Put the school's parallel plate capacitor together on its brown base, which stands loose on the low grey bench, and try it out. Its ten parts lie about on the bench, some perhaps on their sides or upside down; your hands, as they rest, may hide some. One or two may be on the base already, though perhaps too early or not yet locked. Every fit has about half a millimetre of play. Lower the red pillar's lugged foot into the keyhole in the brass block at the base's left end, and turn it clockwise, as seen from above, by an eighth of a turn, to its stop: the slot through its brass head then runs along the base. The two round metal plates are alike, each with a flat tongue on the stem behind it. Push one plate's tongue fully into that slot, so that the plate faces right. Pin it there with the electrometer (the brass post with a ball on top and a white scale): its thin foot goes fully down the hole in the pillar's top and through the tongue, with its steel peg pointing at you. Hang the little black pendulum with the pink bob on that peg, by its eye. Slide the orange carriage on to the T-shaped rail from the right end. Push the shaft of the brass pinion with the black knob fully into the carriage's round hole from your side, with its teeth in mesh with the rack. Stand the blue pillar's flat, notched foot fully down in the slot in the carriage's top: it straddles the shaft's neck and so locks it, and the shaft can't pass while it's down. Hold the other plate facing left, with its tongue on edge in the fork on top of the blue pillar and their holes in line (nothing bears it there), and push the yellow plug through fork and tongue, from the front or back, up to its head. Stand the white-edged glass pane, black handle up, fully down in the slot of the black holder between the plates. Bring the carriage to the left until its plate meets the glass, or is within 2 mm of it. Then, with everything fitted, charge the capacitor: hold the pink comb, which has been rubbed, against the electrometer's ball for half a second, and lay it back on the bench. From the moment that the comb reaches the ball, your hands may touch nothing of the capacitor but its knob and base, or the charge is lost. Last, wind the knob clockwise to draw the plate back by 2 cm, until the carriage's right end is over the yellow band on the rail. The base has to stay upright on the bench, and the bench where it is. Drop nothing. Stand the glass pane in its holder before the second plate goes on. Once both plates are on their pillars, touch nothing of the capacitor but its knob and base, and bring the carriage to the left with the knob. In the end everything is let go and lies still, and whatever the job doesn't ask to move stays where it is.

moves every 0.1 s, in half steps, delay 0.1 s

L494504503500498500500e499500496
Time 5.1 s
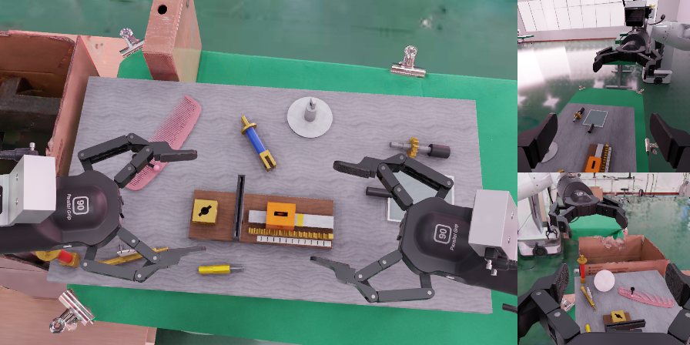C571 R513628283405511529529494596097e611626204 L488629286598514511510506401097e381625225

L474514513498492502500e490496484
L444528526495484505500e482492469
L412540534492478511500e474484458
L386554536492472515500e467474445
L362562535491468521500e463464434
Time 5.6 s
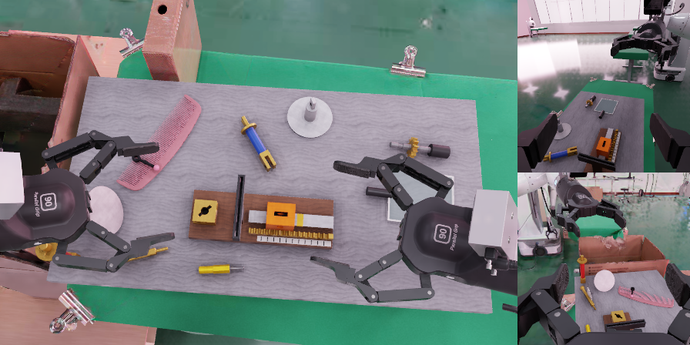C571 R513628283405511529529494596097e611626204 L475634292596519523522505403097e377622218

L340566530488466525500e461450434
L326560520490466531500e461434436
L319552509489468535500e464420440
L320540503490474539500e470406453
L329524498492478543500e478396471
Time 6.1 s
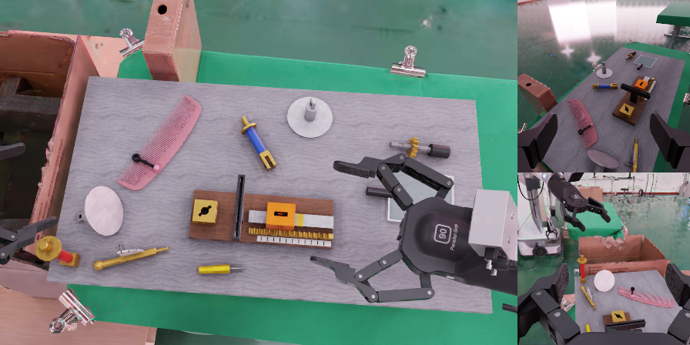C571 R513628283405511529529494596097e611626204 L433647299578543546548507413097e368608203

L346502501494484546500e486392486
L372492504494492546500e495382505
L403482515494500544500e506386527
L438478524494506540500e516400547
L472484530493512535500e524416562
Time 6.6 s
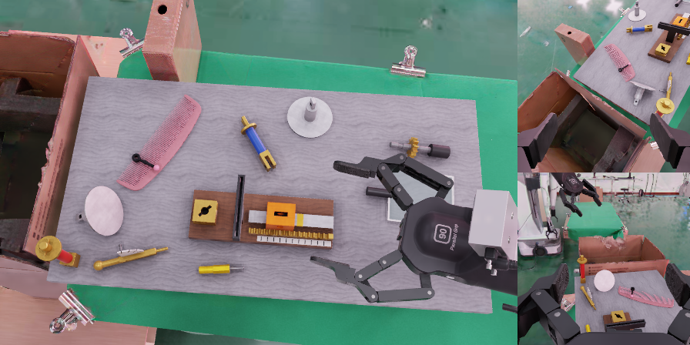C571 R513628283405511529529494596097e611626204 L400644302552569551550524417097e367583204

L499488536494516531500e530430573
L527500538492520527500e534446577
L545508537493522521500e537462580
L556516532494522515500e536476574
L557522524492520511500e533488565
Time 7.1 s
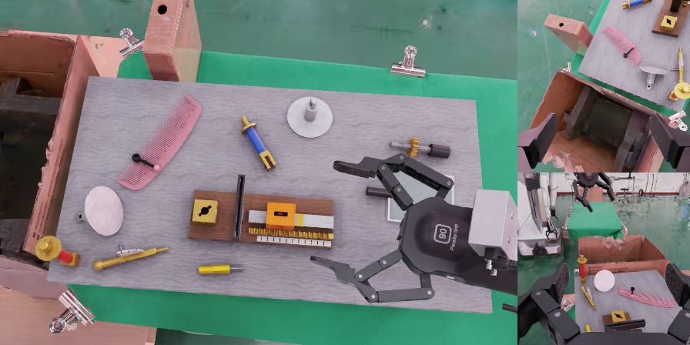C571 R513628283405511529529494596097e611626204 L405642312541581541530530410097e374568221

L554522518493516509500e530494557
L545522510495512505500e523498540
L527516506497508504500e513500522
L512506502e507502511
hold
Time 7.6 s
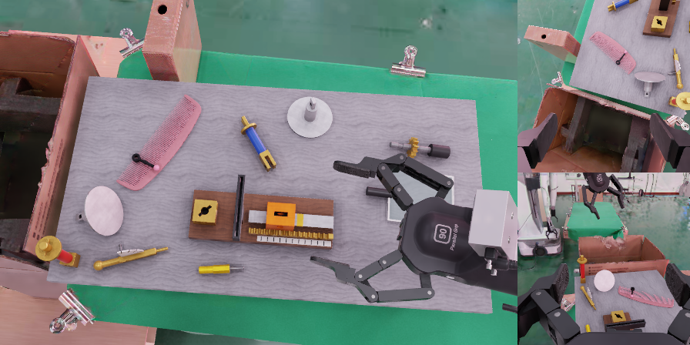C571 R513628283405511529529494596097e611626204 L415645316541585534519528406097e379566231

L498504498
L498504498
hold
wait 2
R508502503e503500496
R527512508498508498500e506496485
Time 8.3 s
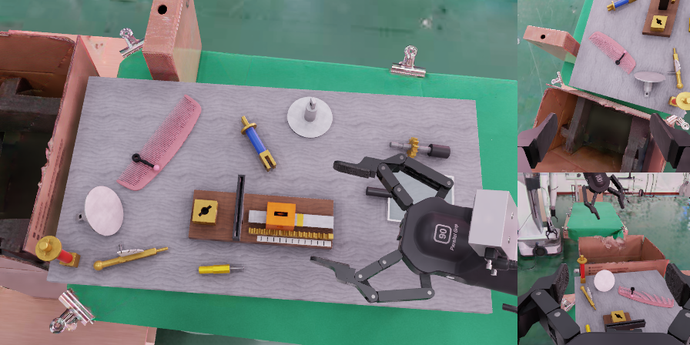C571 R513628283405511529529494596097e611626203 L415646316541585533518528406097e379567232

R557522514495516495500e513494463
R586536518491522493500e519486452
R612544520489526490500e522476445
R634552513488528486500e525464435
R651550505489530480500e526450431
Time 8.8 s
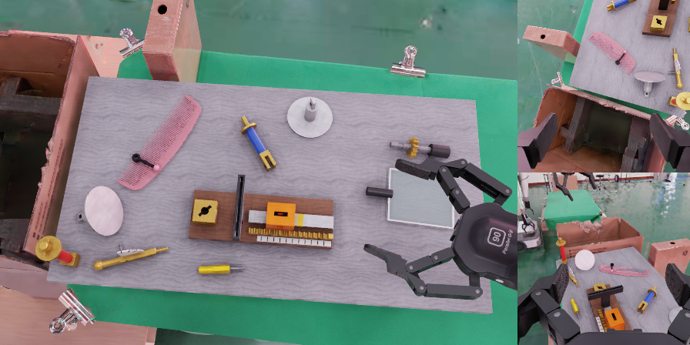C571 R534636287412519544545498589097e615622193 L415646316541585533518528406097e379567232

R662546496487532476500e526436429
R667538487488530472500e523422437
R664524483489526466500e521410450
R652506481489520464500e517400468
R633494484489514462500e512392490
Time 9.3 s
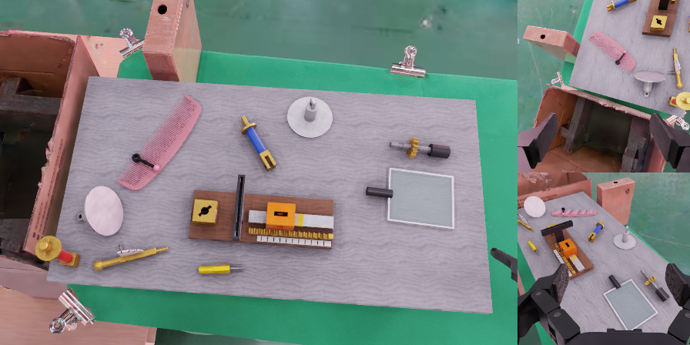C571 R575645285434544561565493575097e621603178 L415646316541585533518528406097e379567232

R608482493489506460500e505388507
R574476506491498462500e500388530
R539472522491492466500e493402551
R512474532492486469500e487416567
R478482541494480473500e483432580
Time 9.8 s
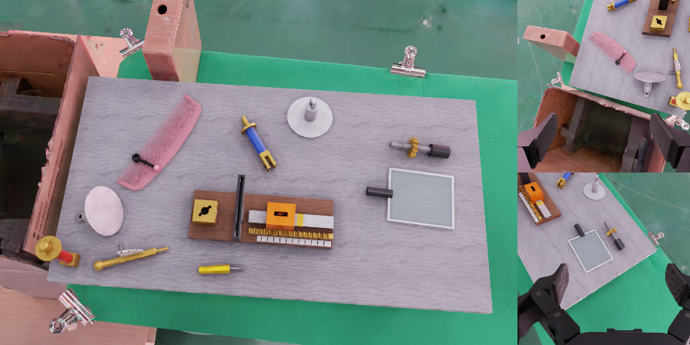C571 R596639287453567558561477576097e621578184 L415646316541585533518528406097e379567232

R453494544493476481500e478450588
R433504543492474485500e475466593
R418514539493474491500e473480589
R415520532493476495500e473492579
R419522527494480499500e474500571
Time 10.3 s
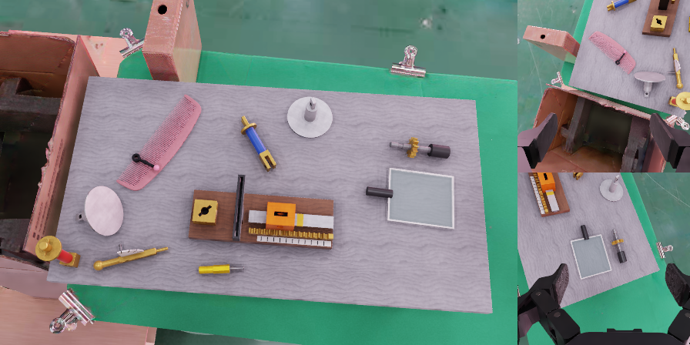C571 R581639298453577544540474588097e615567206 L415646316541585533518528406097e379567232

R429522518494482499500e478506557
R446518513496488501500e484508542
R467510505498492502500e491504523
R490504503e497502508
hold
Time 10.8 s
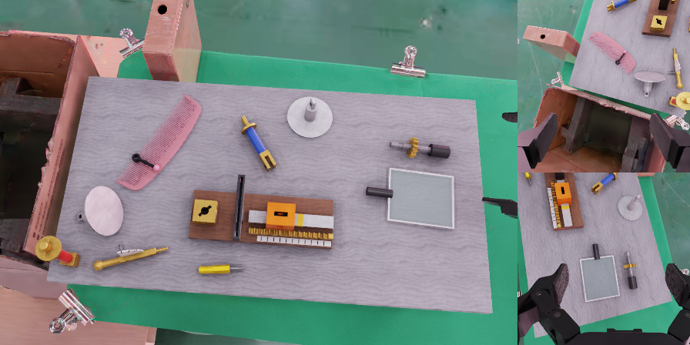C571 R568643302448578535529477593097e611568217 L415646316541585533518528406097e380566232

hold
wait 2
L505454493495500507500
L508406483492498515500
L523408479490498525460
L523442469487496535460
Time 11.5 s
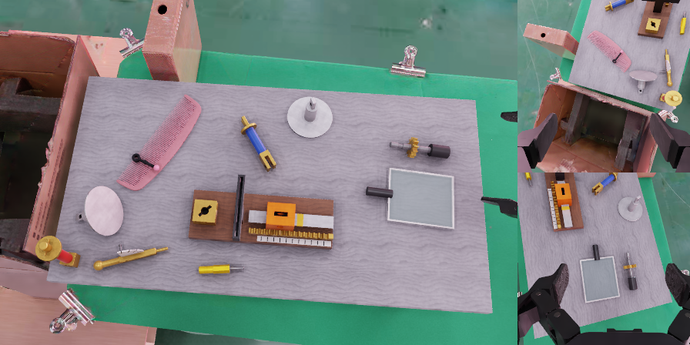C571 R567643302448578535529477593097e611568218 L416636313534589530519524405092e386558235

L521484465485498538460
L523506467485498536469
L521528465485498536481e579442515
L521536467485498536491e593444517
L525542467485498536500
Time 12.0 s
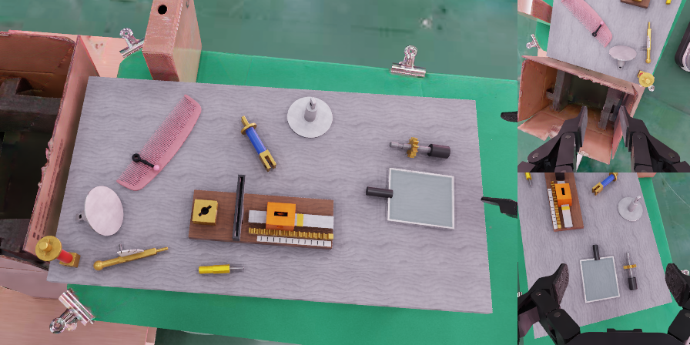C571 R567643302448578535529477593097e611568218 L421637303503599516518515403037e404542239

L525550467485498536500
L515534478489500523500
L511536481489500519500
L512552475489496523500e591502531
L516554474487498522500e597504530
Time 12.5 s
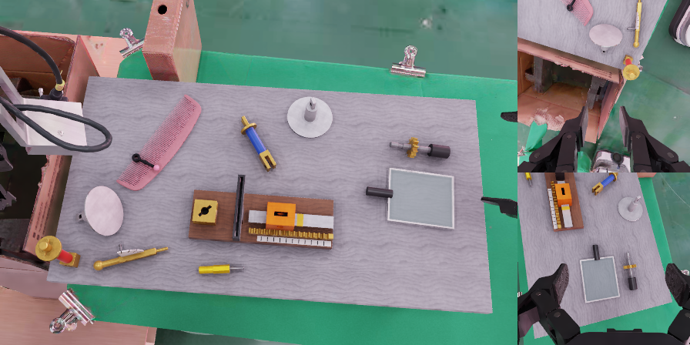C571 R567643302448578535529477593097e611568218 L425648296479598504519508402036e423539247

L517552480489498519500
L515562480490498517500
L515570476488498516500
L510546483492500511500
L510548489495500509500e552528517
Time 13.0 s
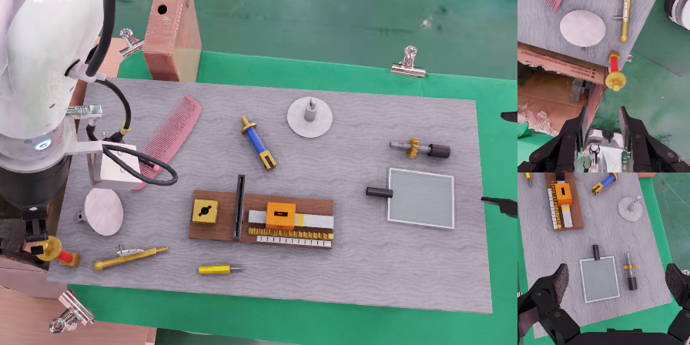C571 R567643302448578535529477593097e611568218 L428662290465593494521502402036e442545256

L507560491494498511500e560538520
L512570490494500511500
L507550491497502510500
L505540495497502508500
L502538498499500506500
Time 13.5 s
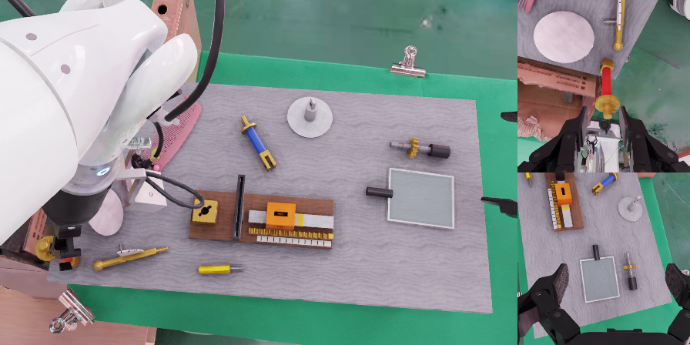C571 R567643302448578535529477593097e611568218 L429676287457590490522500402036e453554260

L502536498499500506500
L502528500
L502524500499502504500
L500518500
L502516500
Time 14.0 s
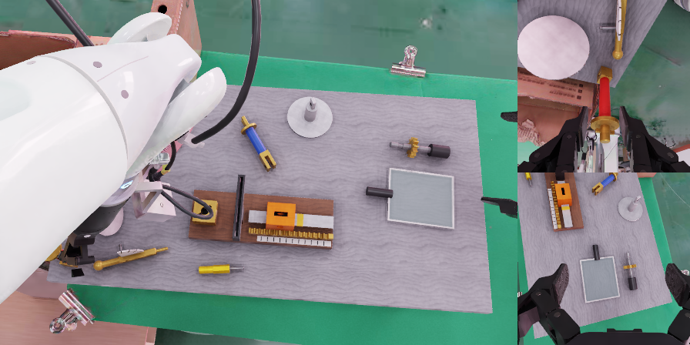C571 R567643302448578535529477593097e611568218 L430683286453588489522500402036e458561263

L500514502499500504500
L502516500e520516501
L502516498
L504510501
L502504500
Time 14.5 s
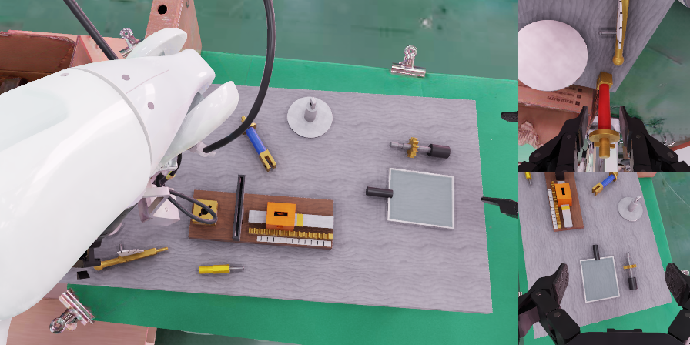C571 R567643302448578535529477593097e611568218 L430687286452587489522500402036e460564263

hold
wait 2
L492520499500498502500
L482538496502494502500
L478544495500494500500
L476538497500494500500
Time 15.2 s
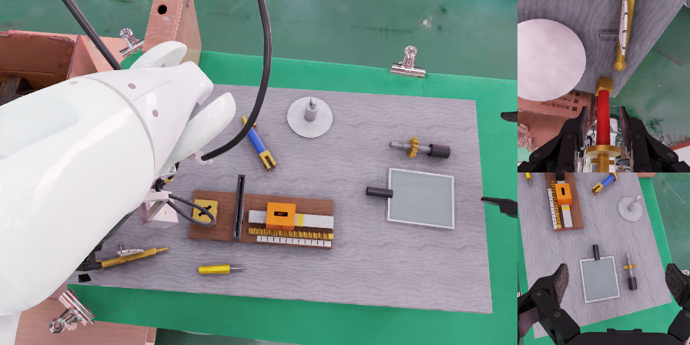C571 R567643302448578535529477593097e611568218 L428692285451586488525500403036e460567264

L482528497
L488520498
L494510501500500500464
L496502501500500500464
L498500502500500500477
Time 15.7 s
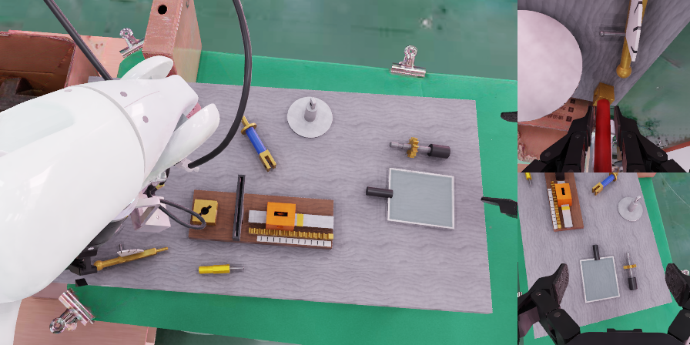C571 R567643302448578535529477593097e611568218 L425697285451586487527500404020e458571266

L498498502500500500485
L498498502500500500485
L498500502500500500485
L500482502
L500464500
L500454502
L500454500
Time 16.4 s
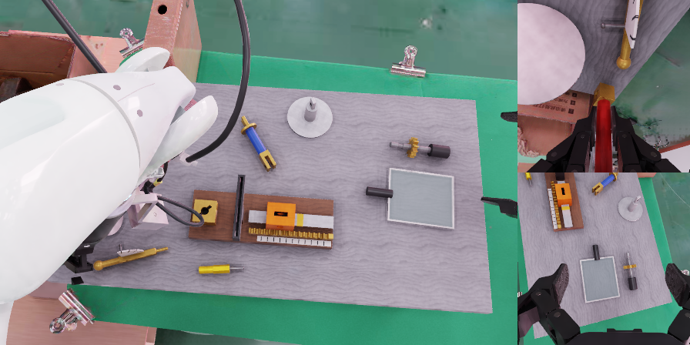C571 R567643302448578535529477593097e611568218 L424693285451586487527500404016e458568265

L502472500
L502490500
hold
hold
L523458509503496490490
L544416516505494480490
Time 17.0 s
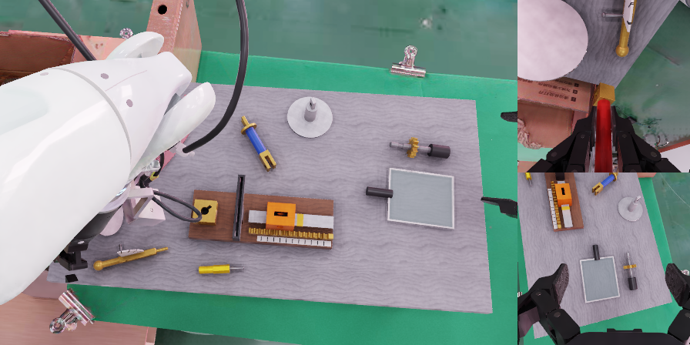C571 R567643302448578535529477593097e611568218 L425688285452587486527500404016e457564264

L562404531510492475490
L572414532508490473490
L572442530508490475490
L567466526507490477490
L568476522505492478490
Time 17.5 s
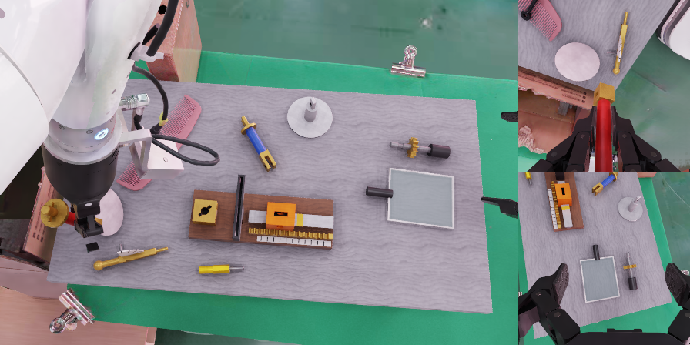C571 R567643302448578535529477593097e611568218 L442669292473596489534499406016e450552260

L542482516504496486490
L542490516504496484490
L557490522505492478490
L570488532505490477490e498500500
L544492518502496486490e506500499
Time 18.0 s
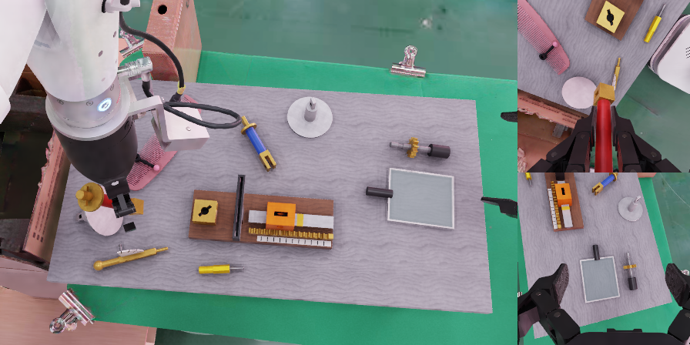C571 R567643302448578535529477593097e611568218 L456665297490599492539497408016e447552260

L547498513502496484490
L560498519503492478490
L569496528504492474490
L569500528504492474490
L569502526504492474490
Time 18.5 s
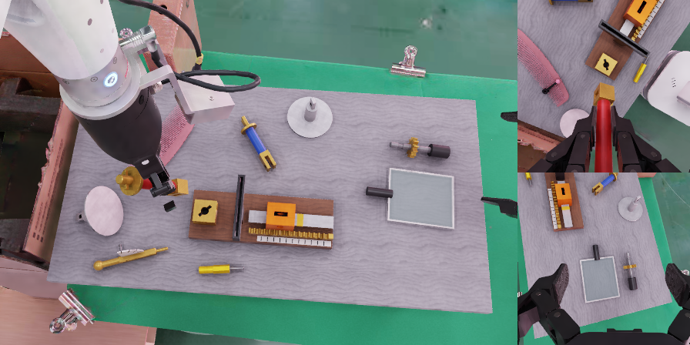C571 R567643302448578535529477593097e611568218 L470664302508600495543492410016e445553261

L567500526503492476490
L567502526503490476490
L571504528504490474490
L567504528504492474490
L567506528506492475490
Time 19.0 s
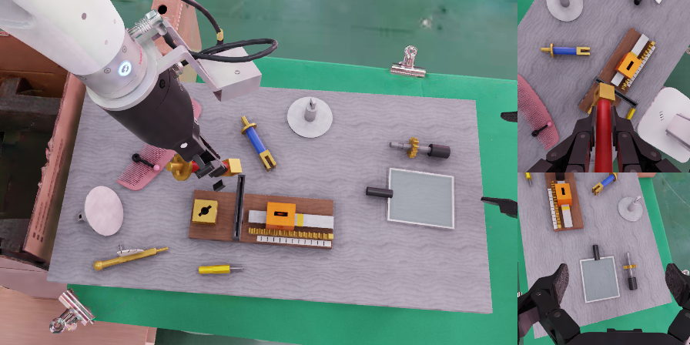C571 R567643302448578535529477593097e611568218 L488664309530595500547485413016e439556262

L569508526506492475490
L569506528506490475490
L569510530504490474490
L569512530504490474490
L567514528505490477490
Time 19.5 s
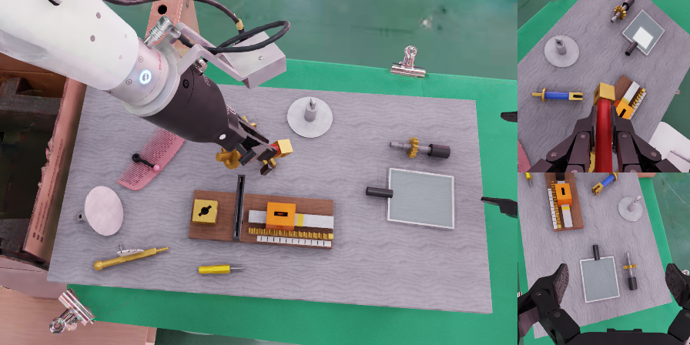C571 R567643302448578535529477593097e611568218 L505667316550587507549478416016e432560264

L567514526505492477490
L567516528506492475490
L565520527504490474490
L538514515500494484490
L538518515502494486490
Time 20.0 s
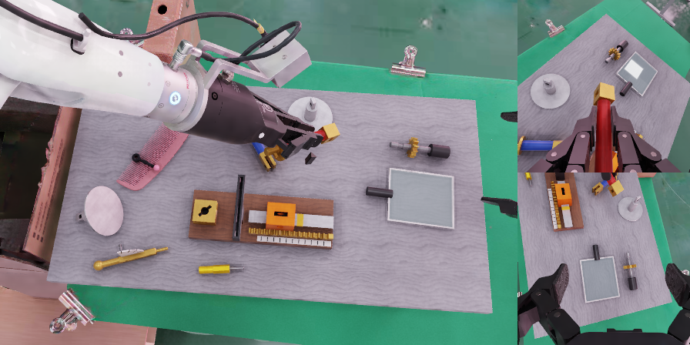C571 R567643302448578535529477593097e611568218 L521671322565574514549472418016e426570266

L553524524505492480490
L561534523503492476490
L536524515500494486490
L531534512500494488490
L542542520502494484490
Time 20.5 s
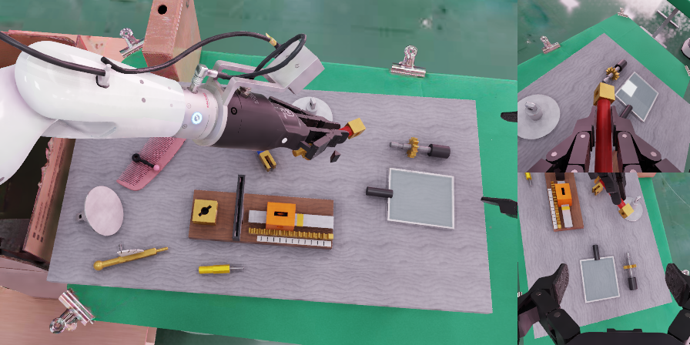C571 R567643302448578535529477593097e611568218 L532677327575564519549467419016e425584268

L542562514500492484490
L527542506499494490490
L524544501497496492490
L525548512501498492490
L524556499499498494490
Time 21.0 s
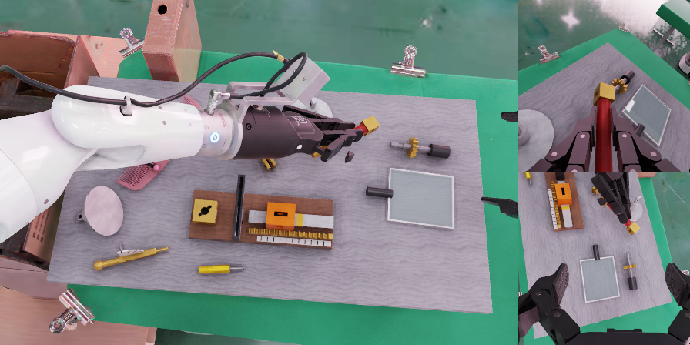C571 R567643302448578535529477593097e611568218 L539688331580555524549465420016e427602268

L523544493497498494490
L517524496
L510520497
L508518499
L506520499
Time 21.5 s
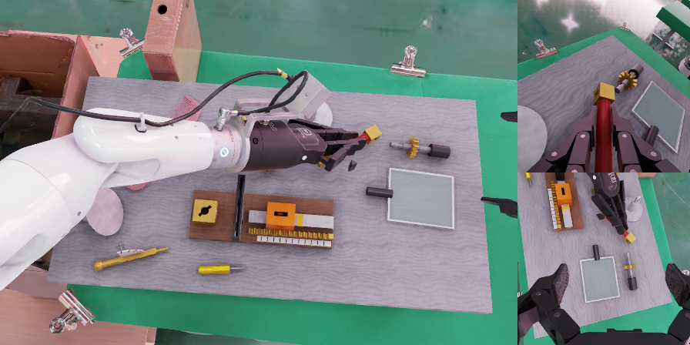C571 R567643302448578535529477593097e611568218 L542697331581553525549463421016e431613267

L508516497501500496490
L509512495
L507514495
L506508499
L506506499
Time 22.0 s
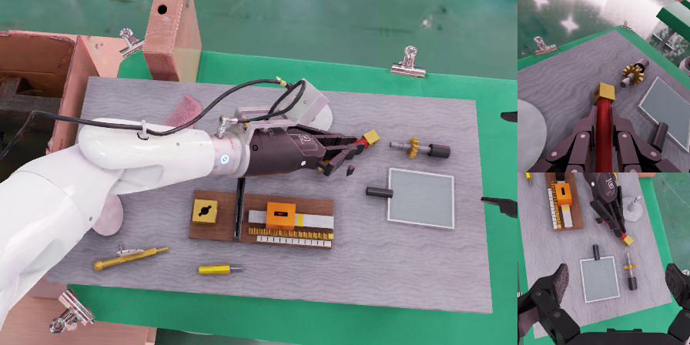C571 R567643302448578535529477593097e611568218 L543701331581552525548463421016e434617265

L506508499
L506504499498500500514
L505502497498500500513
L503502496500500500510
hold
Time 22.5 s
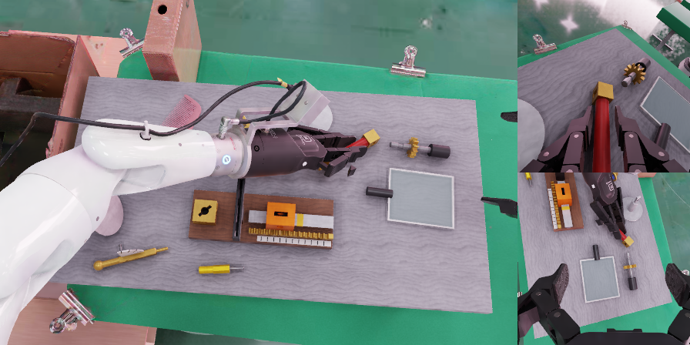C571 R567643302448578535529477593097e611568218 L543702331582552525548462421026e435619265

hold
hold
hold
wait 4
R495512505491514505500 L484484498
R490524513484526510500 L468466496
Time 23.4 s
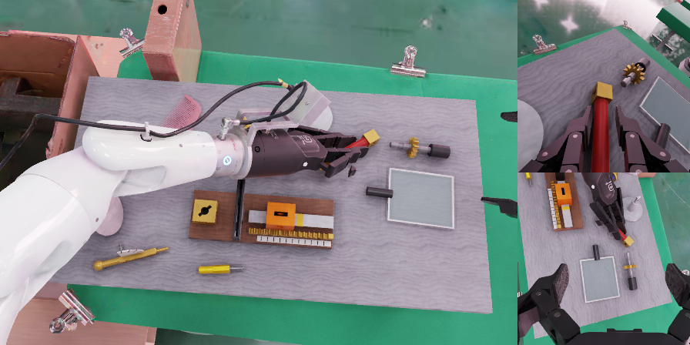C571 R567643302448578535531479593097e611568218 L543702330582552524548462421027e434618265

R488530514482528510500 L451458505
R488530514482530510500 L444460508
R488524512486524510460 L436466507504496503500
R492520511489520509460 L430470508503494505500
R493520509487520508460 L422474511503494505500
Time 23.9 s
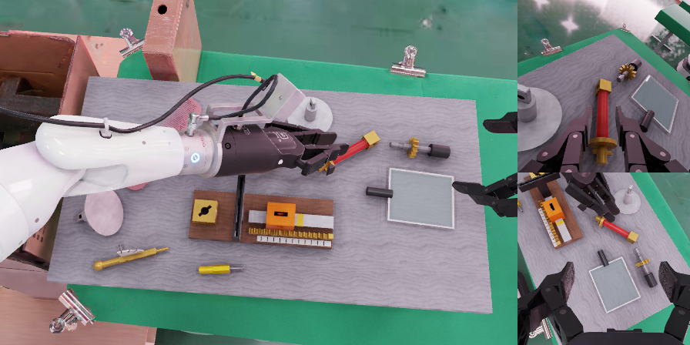C571 R565650305450578536554496584076e611570218 L532693329581552525549462421027e420610265

R493512505493512505461 L448482511
R495512505494512503473 L450484509501496504500
R495516509489518507486e495494503 L443480502501496504500
R492518511489518507500 L426474510503494505500
R495510509495512505500 L448484509504496503500
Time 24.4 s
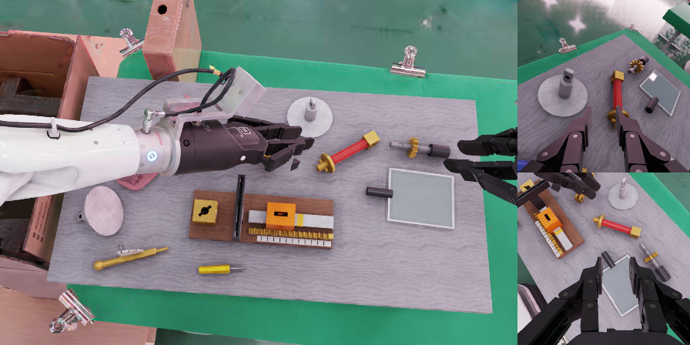C571 R563654307451579536566507574028e611570219 L517689330579555529553465423027e408602262

R495510507493512505500 L450482509504496503500
R495516507489518507500 L441478504502496502500
R490518511489518507500 L426476510501494504500
R493512507493510505500 L453484505
R493512505493512505500 L455482502502496502500
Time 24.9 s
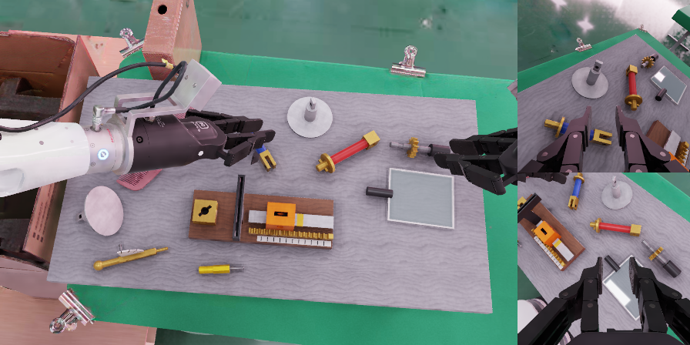C571 R562657309451579537575517564028e610570220 L502684332576556533557468424027e398596257

R495516507489518507500 L443478500504496503500
R493520509489518507500 L424476508503494505500
R495512507494512503500 L451484505
R493512505493512505500 L455482504502496502500
R493516509491516507500 L443480502501496504500
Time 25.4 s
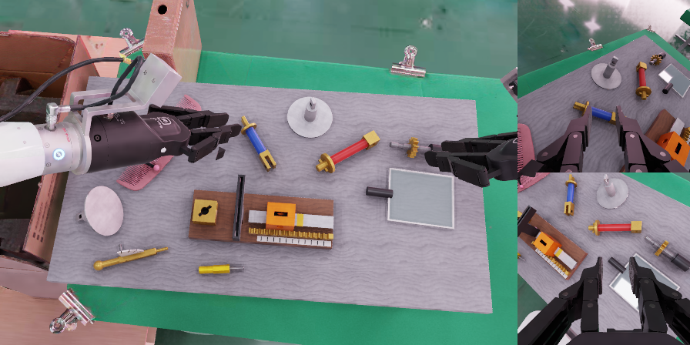C571 R560661311452580537582525552028e609570222 L490680332573557537560470426027e391591252

R493520509489518507500 L426476506503494505500
R493512505491512505500 L455482504
R493512505491512505500 L455484502502496502500
R495516507489518507500 L443480500501496504500
R493520509489518507500 L426474506503496505500
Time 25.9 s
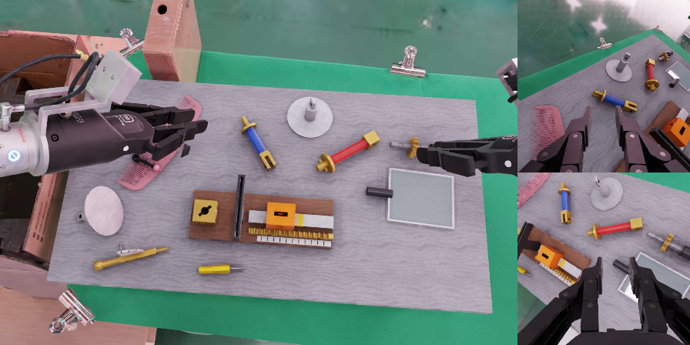C571 R559665313453581536587534537028e608571224 L476676332570559540564473428027e386587246

R493512507493510505500 L455480504
R493514507493512505500 L455484502502496502500
R495516507489518507500 L443480500502496502500
R491520507489518507500 L427476504501494504500
R495512507493512505500 L453484504
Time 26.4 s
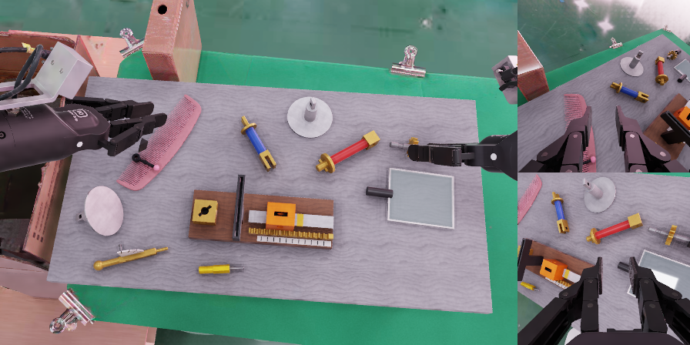C571 R557669314454581536589541521028e607571226 L461671333567560544567476430027e381584240

R493514505493512505500 L457482504502496502500
R493516509489518507500 L443480502504496503500
R491520509489518507500 L427476504503494505500
R495512507493512505500 L453484502
R495512505493512505500 L455482502502498502500
